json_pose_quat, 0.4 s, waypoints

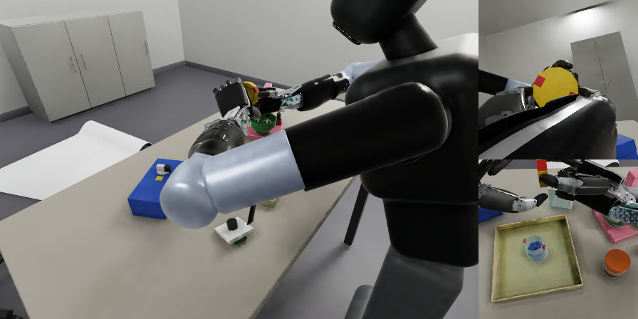R 378 -8 213, -5 85 53, 98 15 -16, 60, tips 1 5 146, -9 81 135, -10 40 76, -28 43 76, -45 48 72. L 373 5 219, 35 -92 -19, 61 7 79, 74, tips -21 -9 142, -11 77 131, 0 49 79, 16 48 69, 34 54 70. Camera -32 591 496, 49 -67 -56, -81 -59 0
{"right": {"position": [0.378, -0.008, 0.213], "rotation": [0.687, -0.366, -0.321, -0.540], "gripper": 0.060, "thumb": [0.001, 0.005, 0.146], "index": [-0.009, 0.081, 0.135], "middle": [-0.010, 0.040, 0.076], "ring": [-0.028, 0.043, 0.076], "little": [-0.045, 0.048, 0.072]}, "left": {"position": [0.373, 0.005, 0.219], "rotation": [0.630, 0.677, 0.370, -0.089], "gripper": 0.074, "thumb": [-0.021, -0.009, 0.142], "index": [-0.011, 0.077, 0.131], "middle": [0.000, 0.049, 0.079], "ring": [0.016, 0.048, 0.069], "little": [0.034, 0.054, 0.070]}}

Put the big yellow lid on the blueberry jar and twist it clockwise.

{"right": {"gripper": 0.016}, "left": {"position": [0.370, 0.013, 0.220], "gripper": 0.080, "index": [-0.011, 0.076, 0.131]}}
